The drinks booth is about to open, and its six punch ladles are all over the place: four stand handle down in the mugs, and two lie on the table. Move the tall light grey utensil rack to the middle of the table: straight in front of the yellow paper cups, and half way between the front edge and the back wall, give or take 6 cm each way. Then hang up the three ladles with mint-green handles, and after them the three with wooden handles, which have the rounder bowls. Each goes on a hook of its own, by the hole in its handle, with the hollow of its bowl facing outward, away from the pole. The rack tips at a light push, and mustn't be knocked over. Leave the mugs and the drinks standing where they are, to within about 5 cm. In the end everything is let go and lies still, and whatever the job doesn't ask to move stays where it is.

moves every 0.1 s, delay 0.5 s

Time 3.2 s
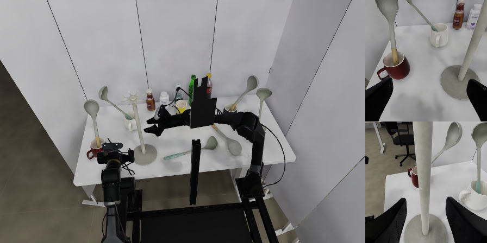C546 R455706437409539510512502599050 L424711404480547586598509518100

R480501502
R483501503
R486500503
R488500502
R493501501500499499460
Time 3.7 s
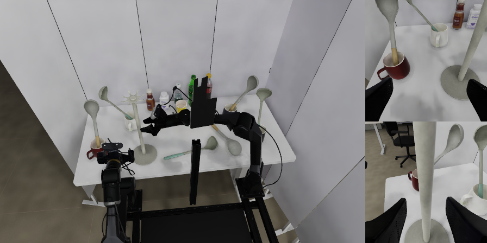C546 R449705437408539510512502599050 L424711404480547586598509518100

R497502499500499499460
R500502498500499499464
R501502499499499499482
R501502499499499499482
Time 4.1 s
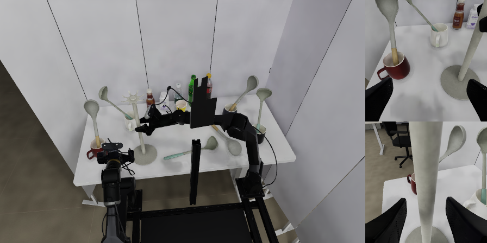C546 R443705438408539511512502599050 L424711404480547586598509518100

R501502499499499499482
hold
hold
hold
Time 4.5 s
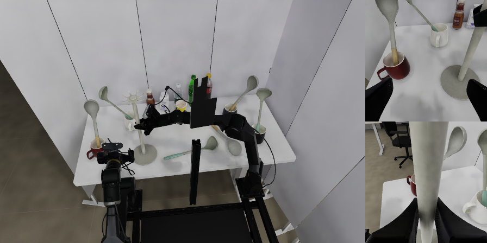C546 R442705438408539511512501599018 L424711404480547586598509518100

hold
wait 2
R500495500
R500488500
R509480507
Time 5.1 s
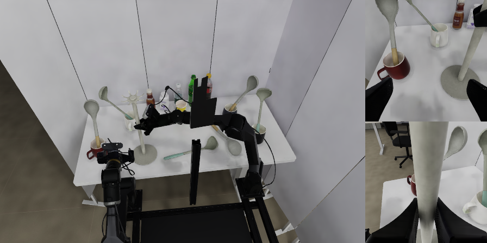C546 R442705438408539510512501599018 L424711404480547586598509518100

R518473515
R532475527
R544477537502503503490
R550477542504503505490
